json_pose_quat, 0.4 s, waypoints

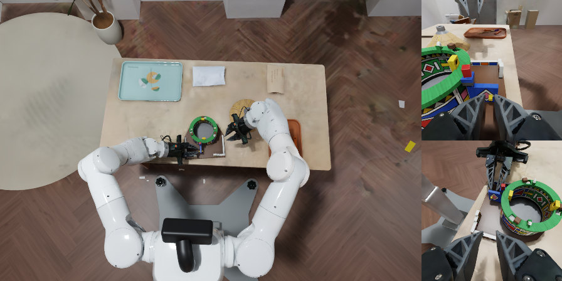R 466 -123 140, -25 56 -79, 93 38 -3, 18. L 411 33 57, 10 -86 -50, -99 -11 -1, 12. Camera 112 -71 1398, 26 2 -97, 5 -100 -1
{"right": {"position": [0.466, -0.123, 0.140], "rotation": [0.277, -0.532, -0.782, -0.171], "gripper": 0.018}, "left": {"position": [0.411, 0.033, 0.057], "rotation": [0.332, 0.644, -0.578, 0.376], "gripper": 0.012}}

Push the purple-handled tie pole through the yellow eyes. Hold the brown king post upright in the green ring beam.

{"right": {"position": [0.449, -0.248, 0.109], "rotation": [0.215, -0.713, -0.636, -0.202]}, "left": {"position": [0.409, 0.150, 0.068], "rotation": [0.240, 0.612, -0.701, 0.275], "gripper": 0.016}}
